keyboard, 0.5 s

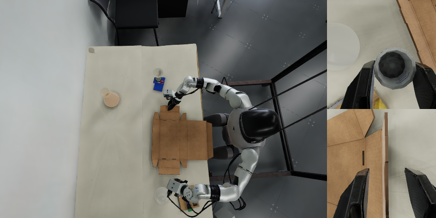R 33 1097 296, -53 69 -50, 3 60 80, 35. L 55 1039 -148, -44 87 21, 41 -1 91, 34. Camera 1143, 0 97 25, 100 0 0

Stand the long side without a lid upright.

R> x35 L> d7 f50 s5 x15
